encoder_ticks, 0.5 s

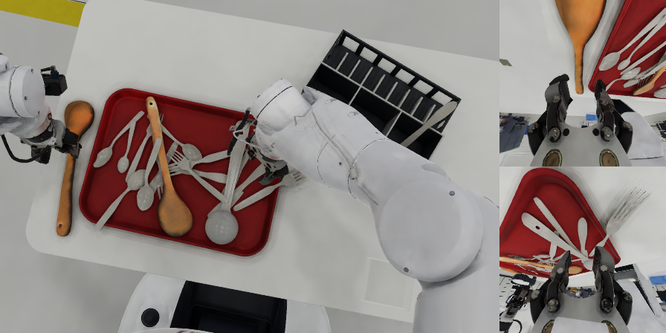R joints 3 -96 -53 -58 119 45 10, 390 -1 63, -15 10 -98, -58 -81 0, 41. L joints 10 -31 24 -81 -23 25 -54, 329 395 78, -17 -3 -98, 19 -98 0, 44. Camera 227 -11 998, 16 4 -99, 22 -98 0
2080,959,1440,1391,3407,2563,2163,41,2159,1698,2324,1125,1792,2331,1439,44

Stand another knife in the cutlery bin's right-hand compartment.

2013,935,1420,1475,3375,2552,2196,33,2159,1698,2324,1125,1792,2331,1439,45
